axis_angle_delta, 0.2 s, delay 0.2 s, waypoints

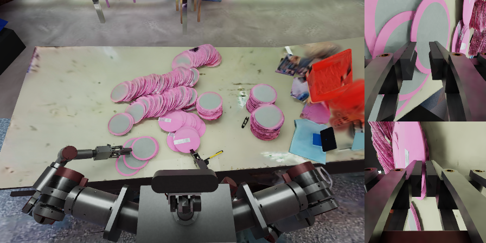R 371 -48 38, 84 32 -44, -41 -15 -90, 5. L 384 337 49, 31 -75 -59, 24 -54 81, 17. Camera -160 1 1267, 52 1 -85, -2 -100 -2

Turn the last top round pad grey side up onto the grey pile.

right position: 0.0 0.0 -0.1; rotation: -0.37 -0.93 0.00 0.5; gripper: 0.0
left position: -0.7 1.7 3.5; rotation: 0.95 0.30 -0.01 9.2; gripper: 3.4
